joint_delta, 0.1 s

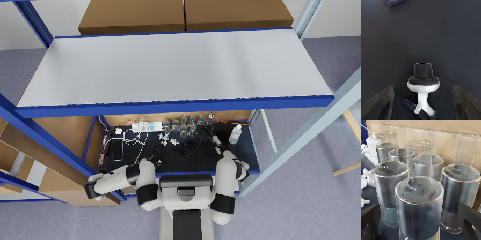R joints -14 29 -34 -60 34 -34 -42, 530 -100 98, 57 82 -7, 82 -57 0, 78. L joints -6 77 -47 -115 25 3 -18, 325 187 36, 35 -59 -73, -86 -50 0, 58. Camera -182 6 1332, 55 1 -84, -2 -100 -3

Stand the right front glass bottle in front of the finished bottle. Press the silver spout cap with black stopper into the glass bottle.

R493482504518488508497499 L501488502507491503498501
